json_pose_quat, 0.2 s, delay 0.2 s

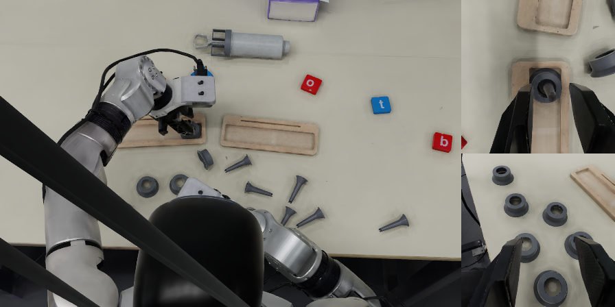R 217 75 69, 36 78 -51, 92 -38 7, 44. L 378 74 46, 2 -42 -91, -99 -11 3, 30. Camera -77 -31 955, 40 3 -91, 7 -100 0
{"right": {"position": [0.217, 0.075, 0.069], "rotation": [0.251, -0.712, -0.498, -0.426], "gripper": 0.044}, "left": {"position": [0.378, 0.074, 0.046], "rotation": [0.154, 0.729, -0.649, 0.153], "gripper": 0.030}}

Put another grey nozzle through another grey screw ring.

{"right": {"position": [0.211, 0.093, 0.048], "rotation": [0.196, -0.736, -0.562, -0.323], "gripper": 0.043}, "left": {"position": [0.364, 0.043, 0.083], "rotation": [0.145, 0.759, -0.613, 0.162], "gripper": 0.033}}
